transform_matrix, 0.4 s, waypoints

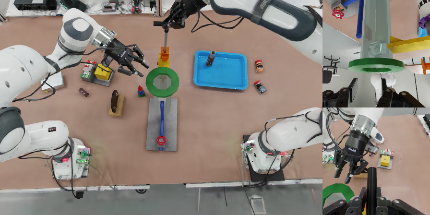R 383 -16 529, 2 65 -76, 100 -3 0, 17. L 268 84 391, -44 -77 -47, 87 -49 0, 41. Camera -194 11 1120, 37 1 -93, -3 -100 -2
right matrix: 0.024 0.999 0.024 0.383 0.760 -0.034 0.649 -0.016 0.650 0.002 -0.760 0.529; gripper: 0.017
left matrix: 0.230 0.870 -0.436 0.268 0.409 -0.493 -0.768 0.084 -0.883 -0.002 -0.469 0.391; gripper: 0.041

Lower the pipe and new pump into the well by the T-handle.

right matrix: 0.049 0.998 0.038 0.447 0.781 -0.062 0.622 -0.011 0.623 -0.001 -0.782 0.537; gripper: 0.000
left gripper: 0.040
